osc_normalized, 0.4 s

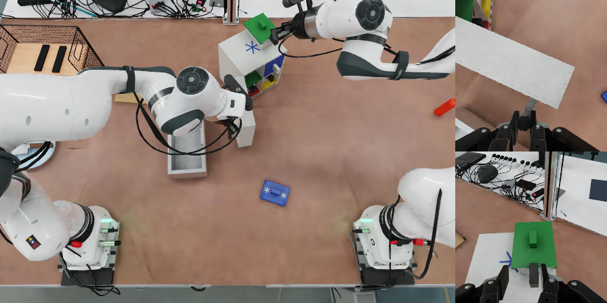R 595 -143 344, 58 41 -70, 55 -83 -3, 44. L 319 21 207, 16 -24 -96, -82 -57 0, 18. Camera -90 27 1044, 34 0 -94, 0 -100 0

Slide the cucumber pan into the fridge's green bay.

[0.005, 0.002, 0.004, 0.006, -0.004, -0.003, 0.02, 0.000, 0.000, 0.000, 0.000, 0.000, 0.000, 1.00]
